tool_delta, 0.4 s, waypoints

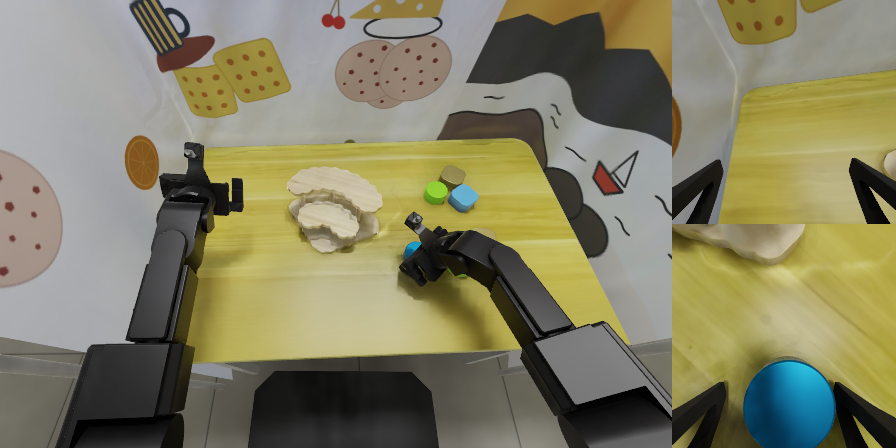R 185 649 289, -33 88 34, 71 0 70, 84. L -264 498 396, -12 49 86, 99 16 4, 99. Base. Camera 668, 0 86 50, 100 0 0

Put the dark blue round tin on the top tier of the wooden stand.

R502501500500500500495 B500500500
